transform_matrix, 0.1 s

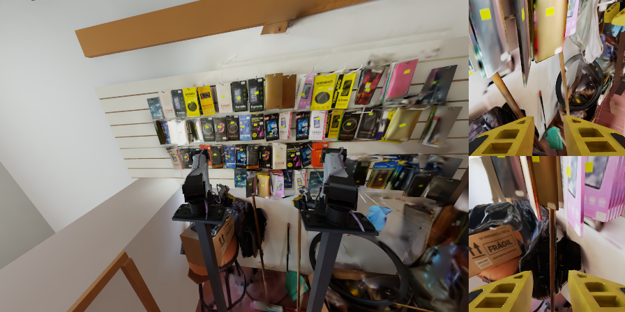R 336 -206 83, 58 76 -28, 78 -62 -10, 27. L 326 185 92, 48 -85 -24, -86 -50 5, 23. Camera -411 1 694, 91 18 -37, 16 -98 -8
right matrix: 0.250 0.776 0.579 0.336 0.164 -0.624 0.764 -0.206 0.954 -0.096 -0.283 0.083; gripper: 0.027
left matrix: 0.166 -0.863 0.477 0.326 -0.180 -0.502 -0.846 0.185 0.969 0.054 -0.239 0.092; gripper: 0.023

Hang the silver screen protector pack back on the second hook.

right matrix: 0.153 0.786 0.598 0.335 0.203 -0.618 0.760 -0.225 0.967 0.005 -0.254 0.100; gripper: 0.028
left matrix: 0.121 -0.864 0.489 0.334 -0.207 -0.504 -0.839 0.187 0.971 0.001 -0.240 0.099; gripper: 0.024
